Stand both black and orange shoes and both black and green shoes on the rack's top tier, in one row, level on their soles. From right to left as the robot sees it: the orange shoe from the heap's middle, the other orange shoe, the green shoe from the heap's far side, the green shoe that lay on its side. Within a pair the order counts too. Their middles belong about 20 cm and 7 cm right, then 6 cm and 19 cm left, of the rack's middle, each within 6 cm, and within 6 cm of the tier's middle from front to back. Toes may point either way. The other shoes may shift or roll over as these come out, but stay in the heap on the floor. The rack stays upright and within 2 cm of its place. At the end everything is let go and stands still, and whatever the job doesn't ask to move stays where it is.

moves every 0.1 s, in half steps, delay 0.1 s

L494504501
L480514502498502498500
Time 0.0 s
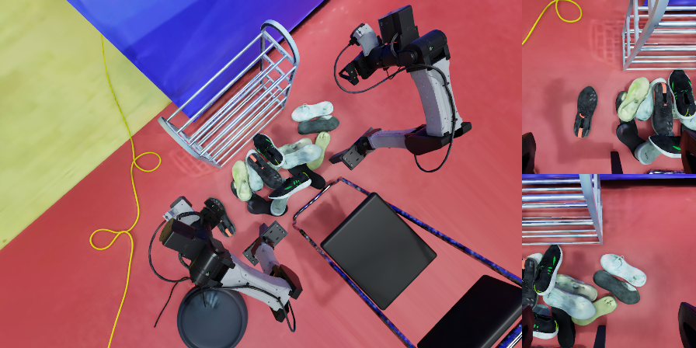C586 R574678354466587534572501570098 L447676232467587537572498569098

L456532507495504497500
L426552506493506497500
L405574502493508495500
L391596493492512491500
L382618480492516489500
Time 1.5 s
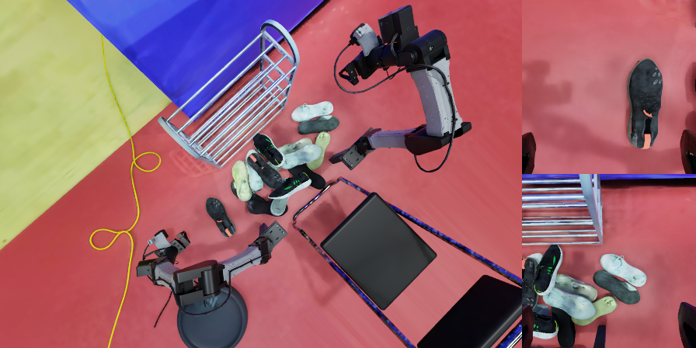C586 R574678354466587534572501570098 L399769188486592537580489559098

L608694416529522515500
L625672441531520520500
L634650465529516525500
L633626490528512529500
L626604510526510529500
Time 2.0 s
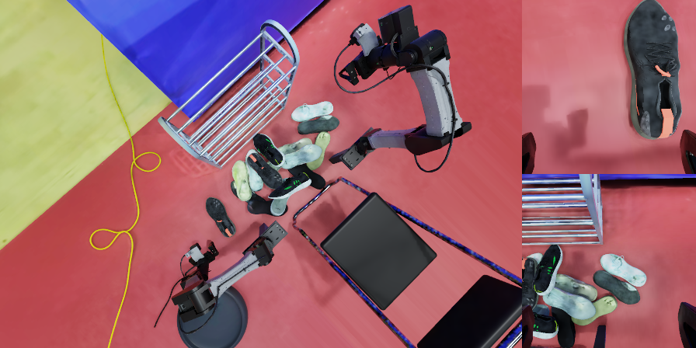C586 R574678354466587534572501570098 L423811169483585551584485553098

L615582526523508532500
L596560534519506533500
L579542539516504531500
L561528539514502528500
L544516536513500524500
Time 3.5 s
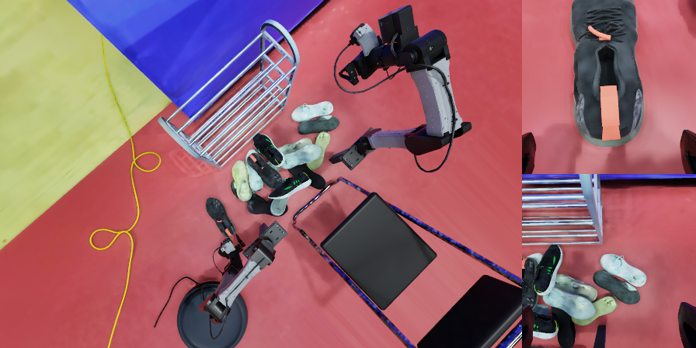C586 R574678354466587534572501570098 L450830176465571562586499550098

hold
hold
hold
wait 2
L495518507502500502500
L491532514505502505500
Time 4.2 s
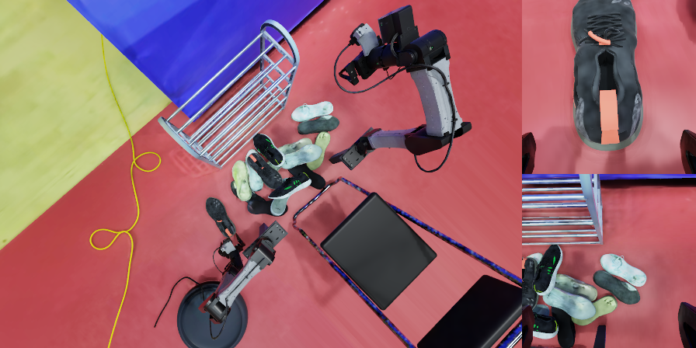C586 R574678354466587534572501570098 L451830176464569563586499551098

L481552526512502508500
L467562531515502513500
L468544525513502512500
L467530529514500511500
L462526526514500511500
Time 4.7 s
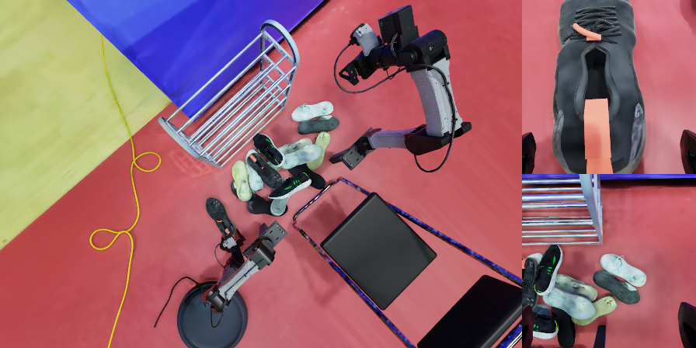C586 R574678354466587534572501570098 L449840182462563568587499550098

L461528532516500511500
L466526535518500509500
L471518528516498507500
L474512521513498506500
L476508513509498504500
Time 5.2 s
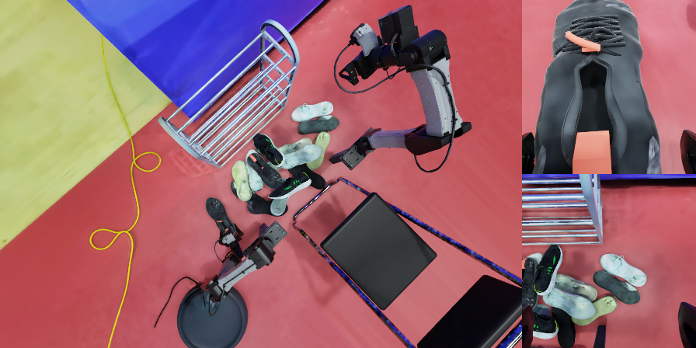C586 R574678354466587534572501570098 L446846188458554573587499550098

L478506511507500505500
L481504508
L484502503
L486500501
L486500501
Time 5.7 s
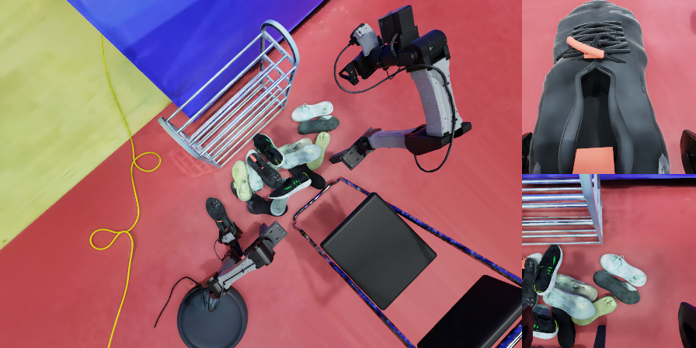C586 R574678354466587534572501570098 L444847190456551574586499551098

L488500500
L488500500
L490502500500502500460
L491500498500500500460
L496500499500500500465
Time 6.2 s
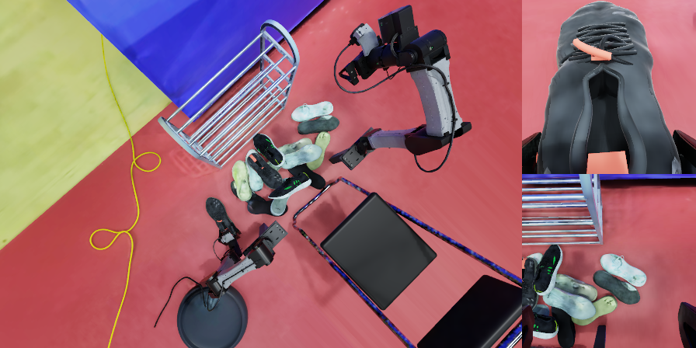C586 R574678354466587534572501570098 L443847190457550575586499551086

L498500498500500500466
L498500498500500500466
L498484498
L498468498
L498444500
L491422496
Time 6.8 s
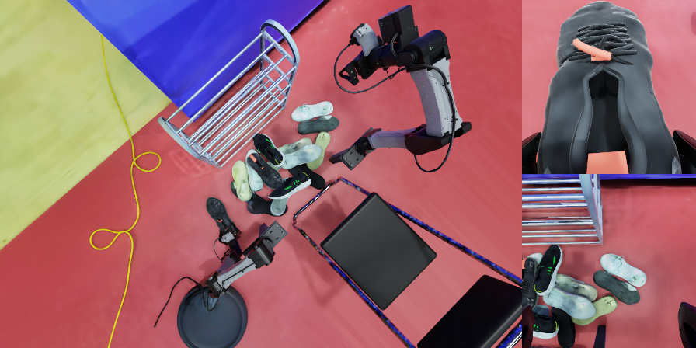C586 R574678354466587534572501570098 L444846191458551575586498550086

L479398488501500506490
L475386485502498508490
L475398485500498510490
L480416490502498510490
L487444494504500507490
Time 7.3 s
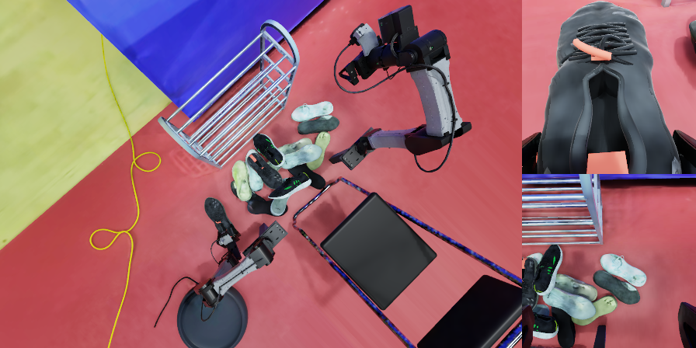C586 R574678354466587534572501570098 L444831190459553574587497550086

L491462498504500507490
L489470496504500507490
L489472498504500507490
L487472496504500507490
L487472496502500508490
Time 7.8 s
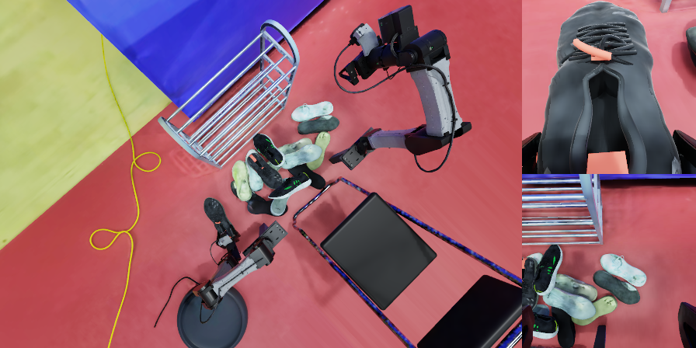C586 R574678354466587534572501570098 L444828190459553574587497550086

L487476496502500510490
L491482498504498507490
L494490499503498506490
L498494500
L498496498
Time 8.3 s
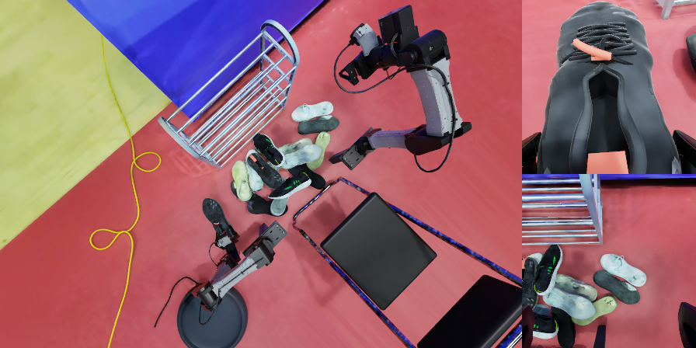C586 R574678354466587534572501570098 L443825190458551575586498550086

L498498498
hold
hold
hold
hold
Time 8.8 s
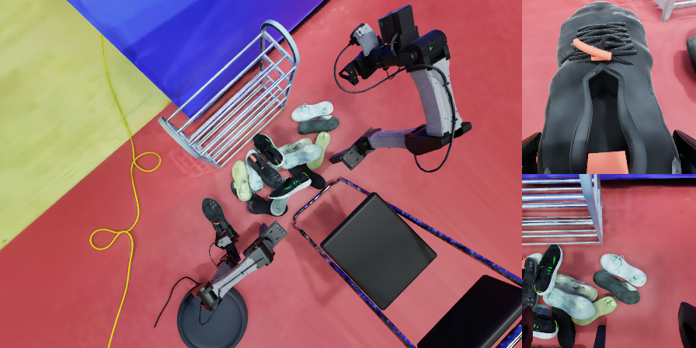C586 R574678354466587534572501570098 L442825190457550575586499550086

L500478502497504496490
L499454506496506491490
L498420513491510483490
L500402520485512476490
L510390529484512471490
L516390531483510467490
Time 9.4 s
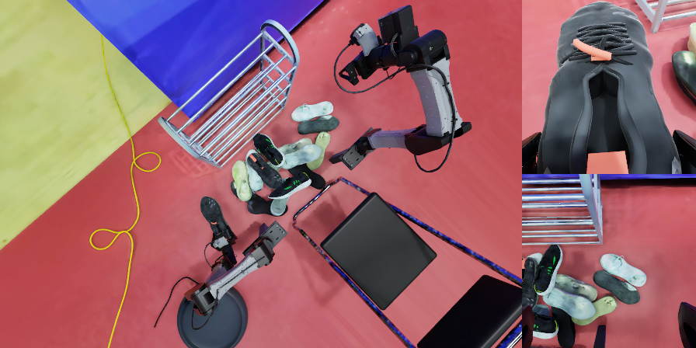C586 R574678354466587534572501570098 L441808193464555575589498545086

L521394537481508467490
L521396537477506468490
L524398538476504470490
L526398538476500472490
L526402540475498474490
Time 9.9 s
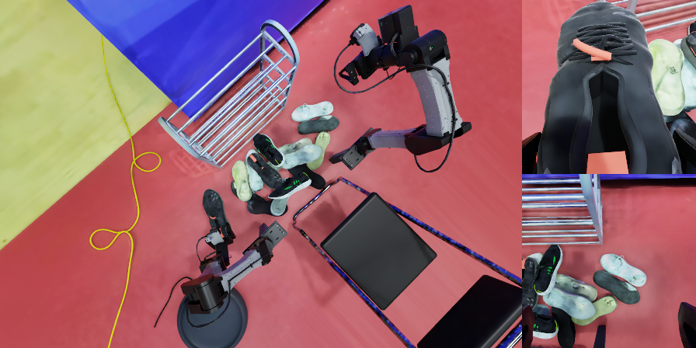C586 R574678354466587534572501570098 L446781203480567571592488537086

L526404540475496476490
L527404542473494479490
L529406541474492483490
L533408542475492485490
L533408542475490487490
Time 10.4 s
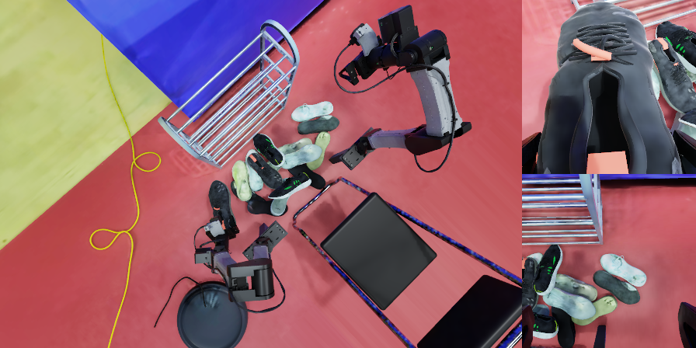C586 R574678354466587534572501570098 L455756215492577564592482534086

L531406543476488491490
L519398545477486498490
L509388547480484504490
L512384549483482505490
L514382548485482505490
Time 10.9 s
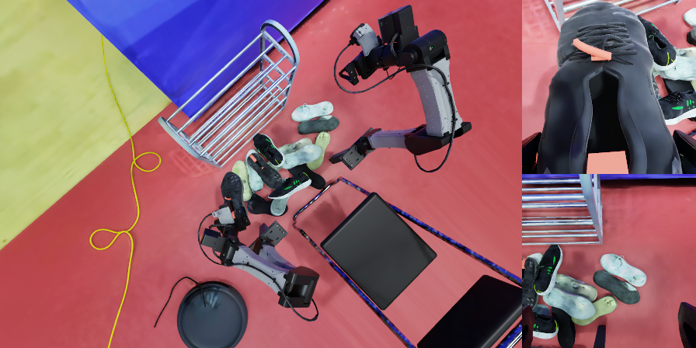C586 R574678354466587534572501570098 L470736227501583556593478531086

L514378548489480508490
L514376550492476510490
L514374552496476511490
L513372555498472513490
L510372559501470514490
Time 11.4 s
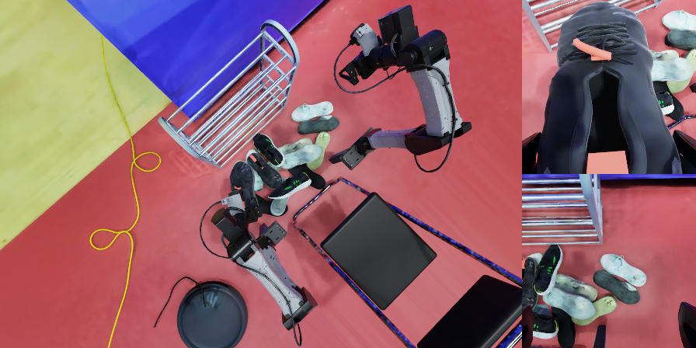C586 R574678354466587534572501570098 L483714238503585553593479529086

L508378572503468516490
L504384581503464518490
L500394594506460519490
L496400605509458523490
L488420604511458524490
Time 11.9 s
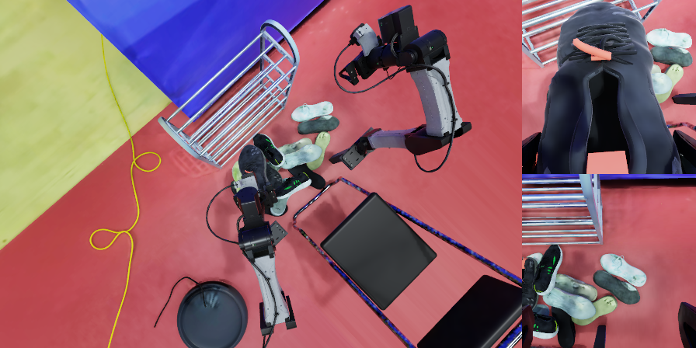C586 R574678354466587534572501570098 L495694253500584554593480530086

L482436597513458526490
L478446594514460528490
L470448573515466526490
L470452577517466525490
L474454585520468527490
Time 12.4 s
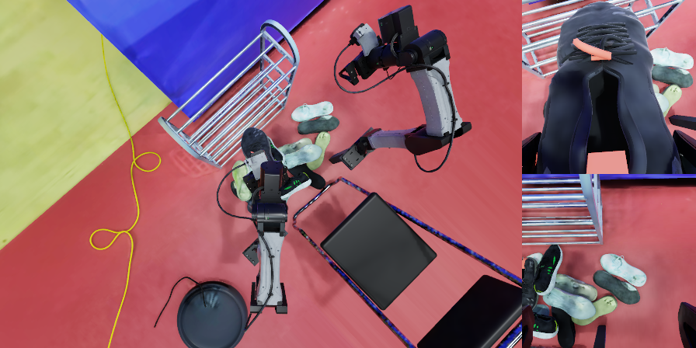C586 R574678354466587534572501570098 L500689269491584554591485539086

L482456603520468529490
L475462580518472527490
L473466579518470527490
L472466587520470529490
L478466604524468530490
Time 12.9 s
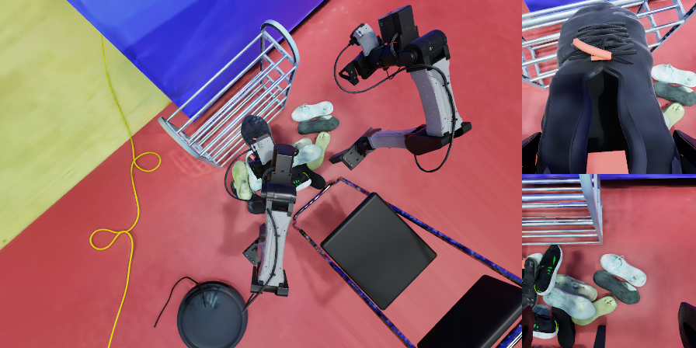C586 R574678354466587534572501570098 L504688282483581556589488544086

L473470581520472529490
L470476577518470529490
L468474586522468530490
L469476604525468532490
L468478578520470529490
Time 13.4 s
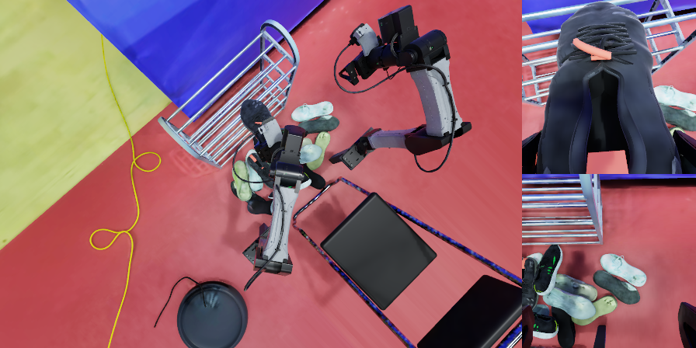C586 R574678354466587534572501570098 L506691297475577558587491549086

L464482574520470529490
L463478583524468530490
L464480599527468531490
L465482572520470531490
L463488569520470531490
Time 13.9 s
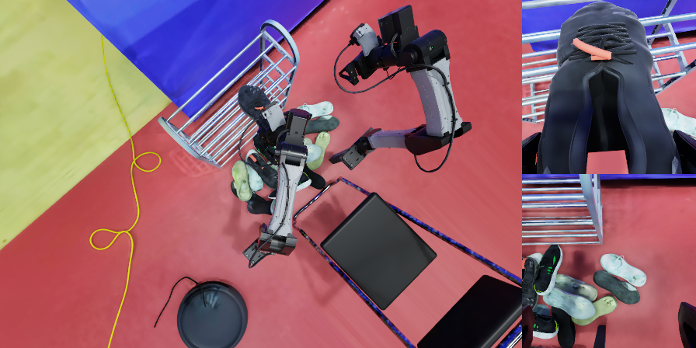C586 R574678354466587534572501570098 L506697312466573560584494554086

L460484577525468532490
L459484594527466533490
L460484567520470531490
L454488564520470529490
L446484570524470530490
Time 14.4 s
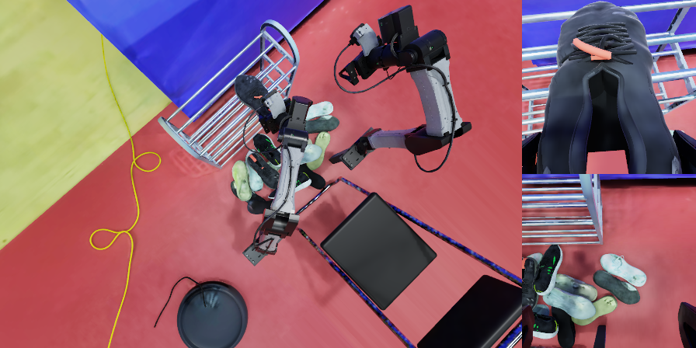C586 R574678354466587534572501570098 L505704325458567561581498559086

L441484585527468531490
L445486560518470529490
L432490548514472528490
L423480544515474526490
L417472545517474525490
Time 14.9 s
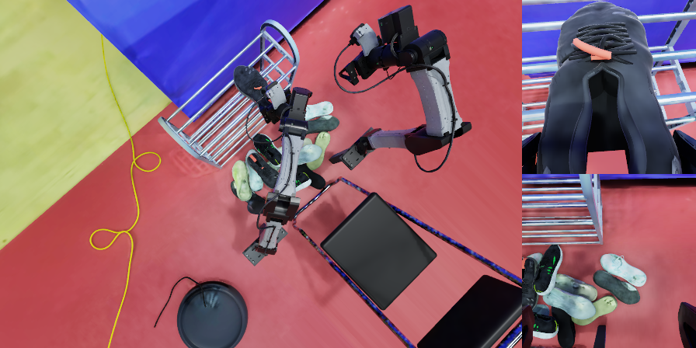C586 R574678354466587534572501570098 L505710337454562563579497561086

L420472538515474524490
L429476532513476524490
L440476524511476522490
L443476519511478522490
L442476517510478520490
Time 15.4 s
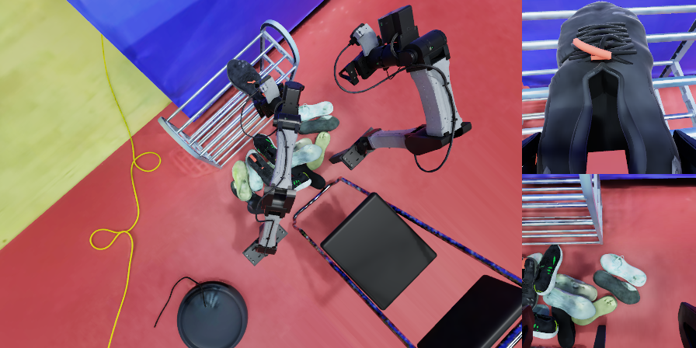C586 R574678354466587534572501570098 L499711343452560564578497562086

L440478516510478520490
L438478518510478520490
L440480518510478518490
L444480517510478518490
L450480514509478517490
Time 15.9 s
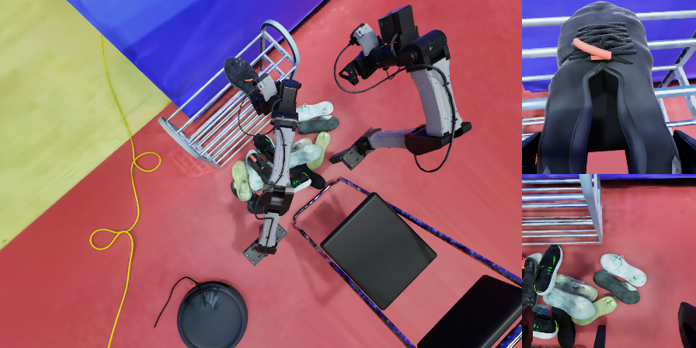C586 R574678354466587534572501570098 L496712345450559564578498563086

L453480509507478517490
L454478505507480517490
L454480505509480517490
L456480505507480517490
L456480503507478517490
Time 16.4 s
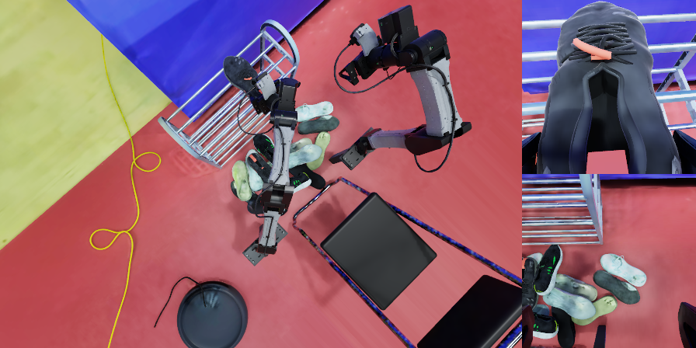C586 R574678354466587534572501570098 L496712346450558564578497563086

L457482500507480517490
L462480493505480517490
L468478492505484515490
L476482492503486514490
L482486493502490510490
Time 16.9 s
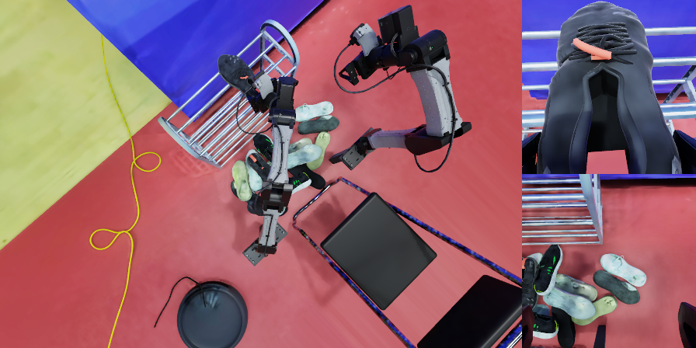C586 R574678354466587534572501570098 L492711347445555563575499567086

L489490496501492506490
L493496497
hold
hold
L502504500
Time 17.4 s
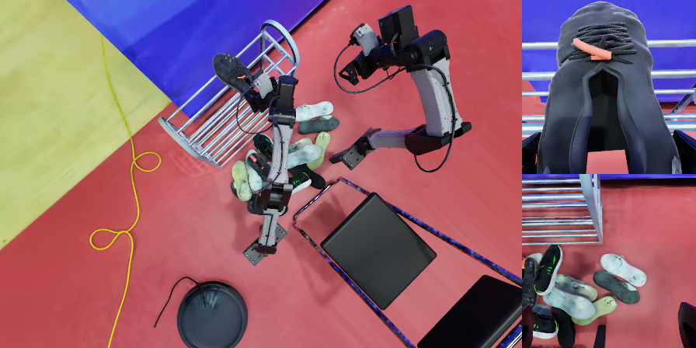C586 R574678354466587534572501570098 L490709347440552561572501570086

L502504500
hold
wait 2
L504512499504500499490
L506524497506498501490
L506540491505496503490
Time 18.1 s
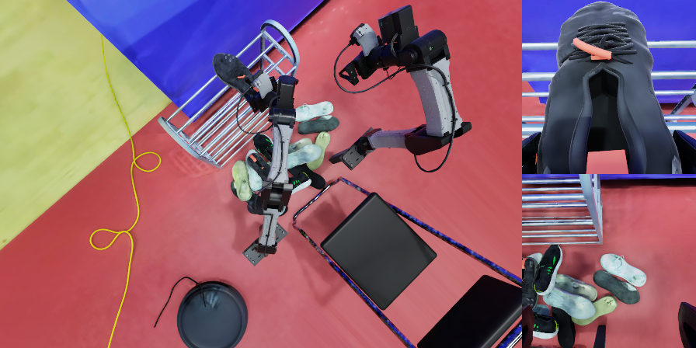C586 R574678354466587534572501570098 L490710348440550562572500570086

L508542480503496504490
L509512482
L510506480
L511508482
L511508482494502499490
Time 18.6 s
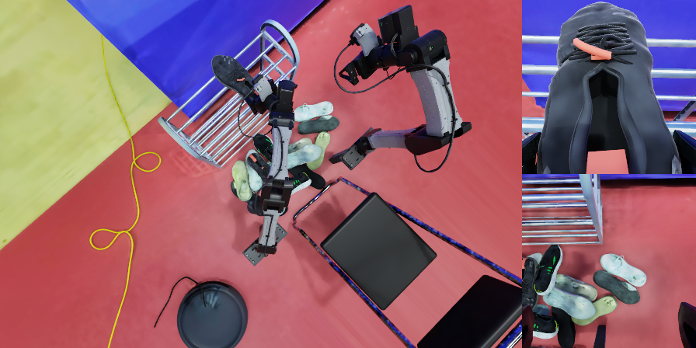C586 R574678354466587534572501570098 L489715348437546562570498572086

L509508482494502499514
L509508482494502499513
L509506486496502499511
L511498494
L512494498
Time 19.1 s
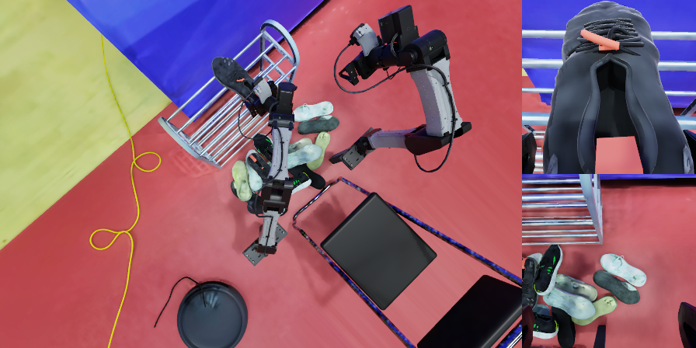C586 R574678354466587534572501570098 L489716346436547561569500572097

L510496500
L520492490
L530488478
L544474465
L551460457
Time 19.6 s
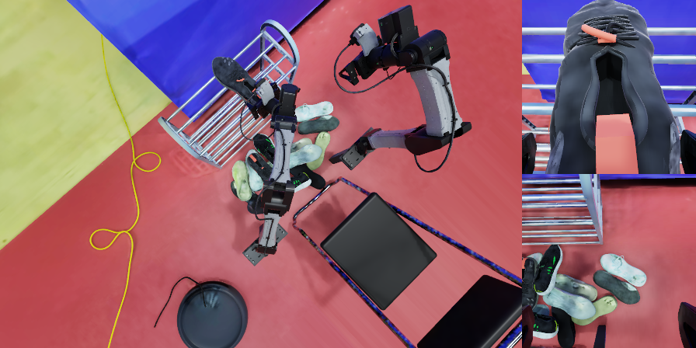C586 R574678354466587534572501570098 L492714343438549561570500571097

L560444441
L567434428
L558454433503496495500
L545478448505496493500
L526504464502496491500
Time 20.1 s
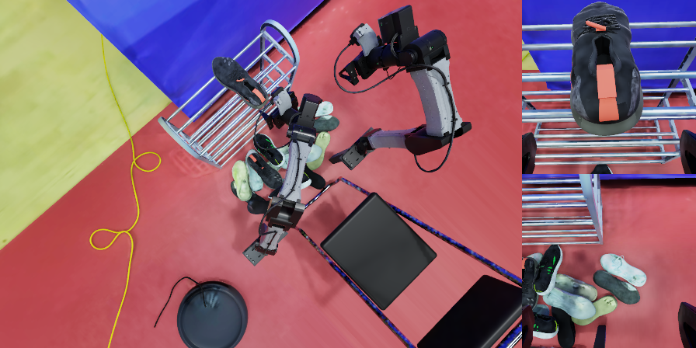C586 R574678354466587534572501570098 L507703330440550563572500569097

L515520471499496494500
L514520477499498494500
L511510486
L508508490
L507512493499500496500
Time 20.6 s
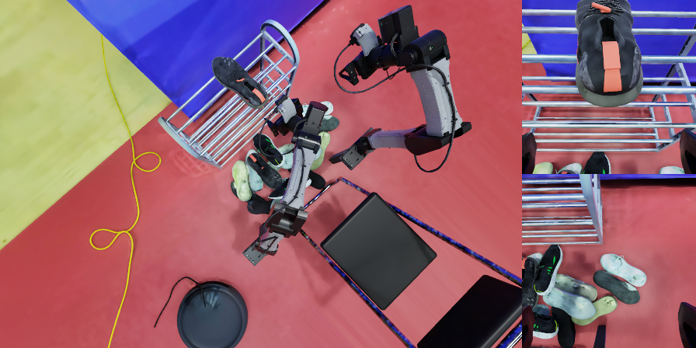C586 R574678354466587534572501570098 L510704324441552562571497570097

L507520493
L507522495497502496500
L509522496497502494500
L510516498499502494500
L508512500
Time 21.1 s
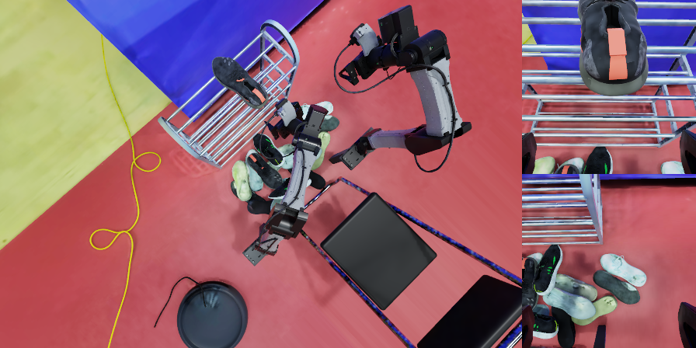C586 R574678354466587534572501570098 L511707322442554561571497570097

L509510502
L507508505
L505506505
L505506505
L505506505
L505506505
